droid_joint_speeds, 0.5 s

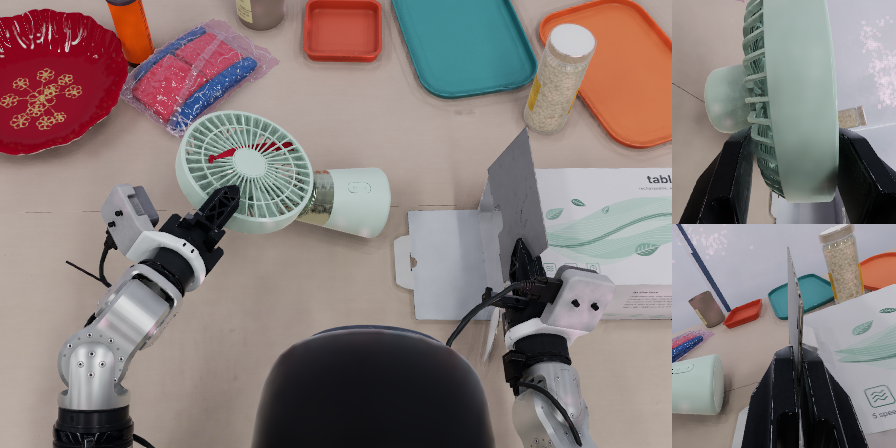R joints -4 -10 -4 -29 34 23 -8, 342 -162 128, 100 7 -2, 5 -94 -34, 2. L joints -22 23 14 -14 -102 38 41, 373 146 140, 90 -32 -31, 11 -51 85, 41. Camera -60 14 815, 52 2 -85, 5 -100 1

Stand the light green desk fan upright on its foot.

[0.02, -0.01, 0.00, -0.02, 0.01, -0.01, 0.02, 0.51, -0.30, 0.26, -0.10, 0.09, -0.17, 0.26, 0.22, 1.00]
